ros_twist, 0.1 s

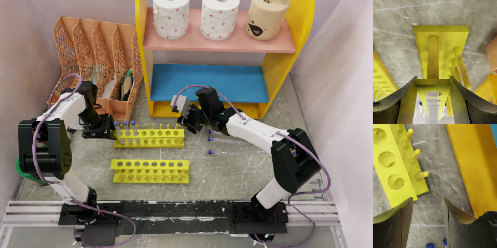R 319 -33 121, 37 67 -64, 93 -32 20, 35. L 289 251 79, -1 -13 -99, 100 2 -1, 37. Camera -187 2 942, 52 -4 -85, -2 -100 4

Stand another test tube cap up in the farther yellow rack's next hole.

right_twist: {linear: {x: 0.017, y: -0.231, z: -0.019}, angular: {x: -0.85, y: 0.29, z: 0.24}}
right_gripper: {position: 0.036}
left_twist: {linear: {x: 0.000, y: 0.000, z: 0.000}, angular: {x: 0.00, y: 0.00, z: 0.00}}
left_gripper: {position: 0.018}
